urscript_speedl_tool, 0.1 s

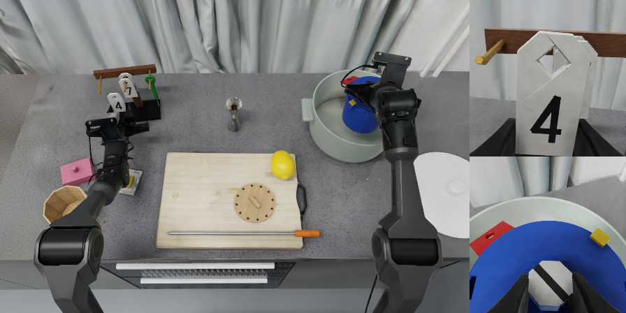R 341 641 536, 23 67 71, 96 -1 -30, 28. L -327 745 565, -12 7 99, 99 0 12, 36. Camera 870, -1 87 48, 100 1 0

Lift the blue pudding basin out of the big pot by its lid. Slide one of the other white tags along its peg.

speedl(in_tool([0.005, -0.035, -0.122, 0.09, 0.02, -0.05]), a=5) # right
rq_move(212) # right
speedl(in_tool([-0.003, -0.100, 0.038, 0.00, 0.00, 0.00]), a=5) # left
rq_move(175) # left
